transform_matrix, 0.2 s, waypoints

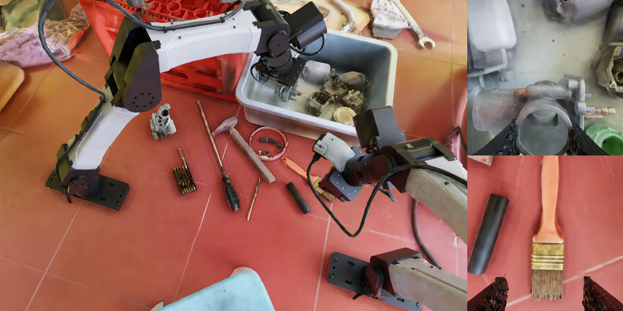R 180 -201 79, 12 30 -95, 93 -38 0, 53. L 401 -31 110, 38 -15 -91, -23 -97 6, 33. Camera -113 -59 728, 39 12 -91, 31 -95 1
right matrix: 0.360 0.926 0.117 0.180 0.876 -0.379 0.298 -0.201 0.321 -0.005 -0.947 0.079; gripper: 0.053
left matrix: 0.897 -0.232 0.376 0.401 -0.189 -0.971 -0.147 -0.031 0.399 0.061 -0.915 0.110; gripper: 0.033

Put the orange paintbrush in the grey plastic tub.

right matrix: 0.356 0.927 0.113 0.179 0.876 -0.374 0.304 -0.200 0.324 -0.009 -0.946 0.082; gripper: 0.054
left matrix: 0.912 -0.248 0.326 0.395 -0.215 -0.967 -0.133 -0.024 0.348 0.051 -0.936 0.089; gripper: 0.000
